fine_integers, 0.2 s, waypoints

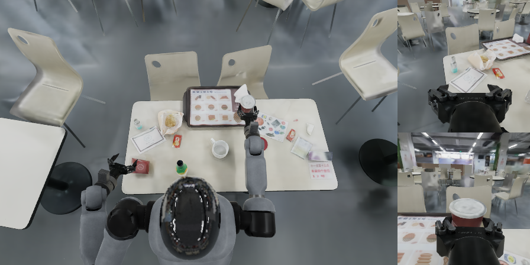R 638 -295 128, 96 0 -29, 0 -100 0, 77. L 300 347 174, 78 -22 -59, -28 -96 -1, 102. Camera -18 -14 1363, 36 0 -93, 1 -100 1
63824,-29527,12780,25191,54,18733,7716,29973,34708,17429,26763,-3832,13566,10180

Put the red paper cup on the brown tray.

63725,-27659,11396,25234,-32,18695,7390,29973,34708,17429,26763,-3832,13566,10180
